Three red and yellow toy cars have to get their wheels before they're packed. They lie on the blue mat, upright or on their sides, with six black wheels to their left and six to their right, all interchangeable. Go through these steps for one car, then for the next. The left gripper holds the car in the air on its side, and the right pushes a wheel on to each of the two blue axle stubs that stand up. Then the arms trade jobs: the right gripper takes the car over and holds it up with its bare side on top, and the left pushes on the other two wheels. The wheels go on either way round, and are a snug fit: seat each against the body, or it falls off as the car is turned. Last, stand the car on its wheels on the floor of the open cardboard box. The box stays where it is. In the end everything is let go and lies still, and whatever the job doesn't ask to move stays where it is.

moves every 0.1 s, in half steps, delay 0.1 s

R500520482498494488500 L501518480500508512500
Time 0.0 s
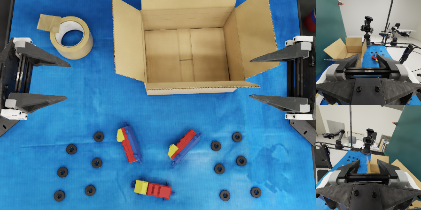C577 R544621292400502500500481598056 L458628291600505497497497400056

R501542462495486475500 L499536460503516525500
R502572428494474453500 L500560429508528545500
R501590403492466436500 L502572411510534560500
R502596393496466425500 L501576403515538569500
R502598393501470421500 L501578403521536571500
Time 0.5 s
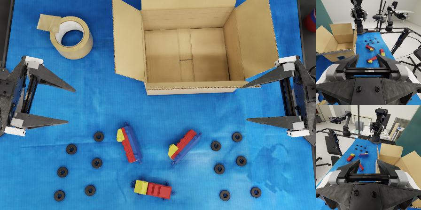C577 R544641276412544481475491596056 L458644275586546478476498403056

R504592400509474420500 L501574405525534570500
R505588404517474422500 L500570409527534568500
R503572418517480434500 L500558423526528558500
R502558428516484444500 L503544436522522549500
R499536445511490461500 L502526452516516532500
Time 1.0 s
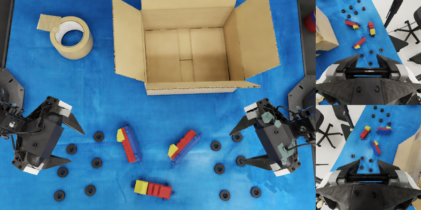C577 R546661259452585478457499590056 L457661259549584476457500410056

R499522460510494473500 L503516466511512522500
R497502475504496488500 L505502478507508511500
R496490483 L506492489
R495486491 L505488495
R495486491 L505488495
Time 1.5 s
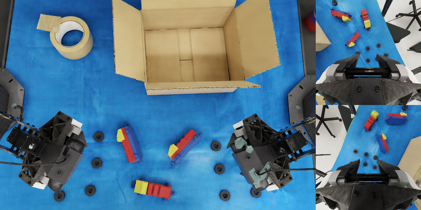C577 R547665256461590480456501590056 L457663256540589479453500412056

R493486491 L507486495
R495486491 L507486495
R497488494 L505488497
R499490494 L502492498
R498494498 L500494498
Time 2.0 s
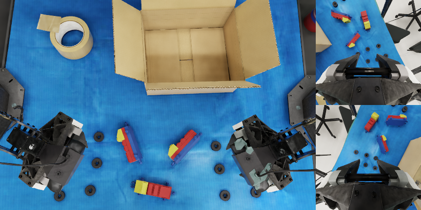C577 R546663255460589479455501589056 L458662255541589478453500412056

R500496498 L500494498
R498496500
hold
hold
hold
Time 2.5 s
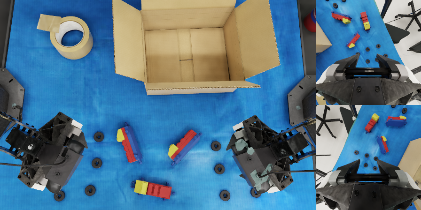C577 R546663254460589479455501589056 L458662255542588478452500412056

hold
R486512510510496487500
R471522520519492476500
R450544540526482455500
R436558556530476442500
R429564561521472432500
R427560559513470433500
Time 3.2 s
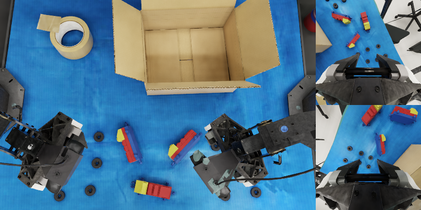C577 R535671261493599492439502579056 L458662255542588478452500412056

R436552552502472442500
R447546547495476449500
R463532535493482463500
R474520527493488475500
R488508515496494487500
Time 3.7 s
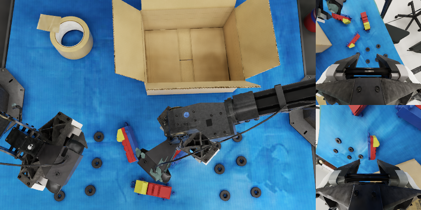C577 R523681269529595493429527565056 L458662255542588478452500412056

R497500510497498494500
R501496506
R503496506
R503496506
R503496506
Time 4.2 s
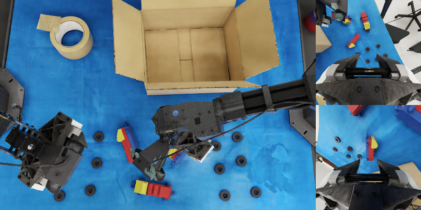C577 R523681269531595492429528564056 L458662255542588478452500412056

R501498506
R501498504
hold
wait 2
R506514503
R509528507
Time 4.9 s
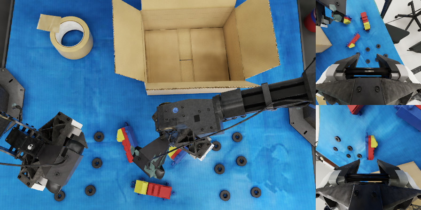C577 R523681270531595492429529564056 L458662255542588478452500412056

R515538508498502500500
R517542508
R518542504
R516540500
R516538498
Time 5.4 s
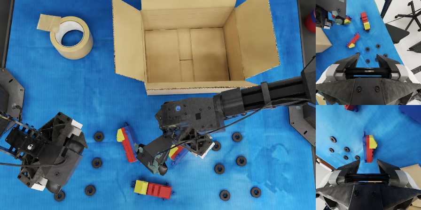C577 R525688271530595490429529565056 L458662255542588478452500412056

R516534498
R512524498
R510516497
R510512497
R510512497
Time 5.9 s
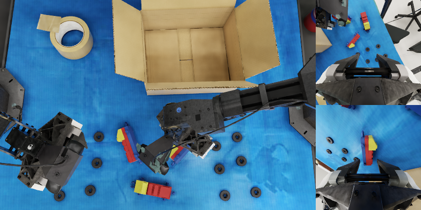C577 R525691271529595490430529565056 L458662255542588478452500412056

R510512497
R508510497
R506506499
R504504499
hold
hold
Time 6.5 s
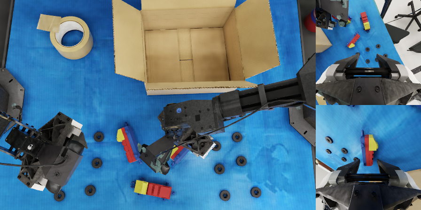C577 R527692271531595490430529565056 L458662255542588478452500412056

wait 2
R501502496
R503504494
R503504492
R503504492
R501502494
hold
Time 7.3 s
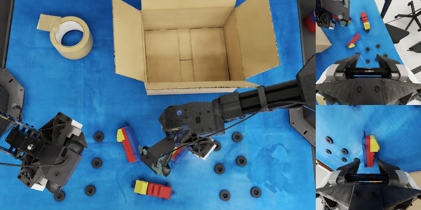C577 R527693270531595491430530565056 L458662255542588478452500412056

hold
hold
R500500498500500500460
R500500500500500500460
R500500500500500498474
R500500500500500500488
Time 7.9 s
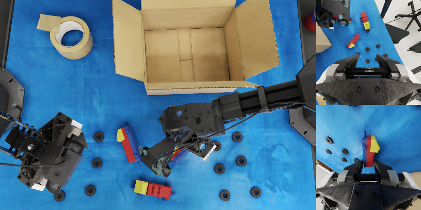C577 R527693270531595491430530564029 L458662255542588478452500412056

R500500500500500500488
R498500500500500500488
R500474500 L514500500496508485494
R500450500 L526500502492516471494
R479408489505492507490 L544500506495524447495
R454372480508484517490 L557502510501528432500
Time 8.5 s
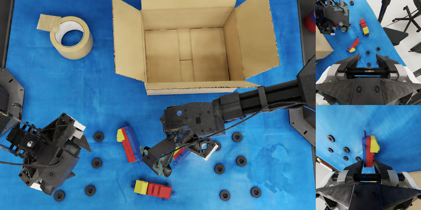C577 R528688270534594492430531564029 L462661254553579470444507418052

R430368464513474526490 L565500509514526423500
R415372456516470530490 L565500509523520422500
R440414468511480522490 L539506507521512448500
R447436473511484520490 L539508511531502454500
R443444476511484520490 L545508508543502447500
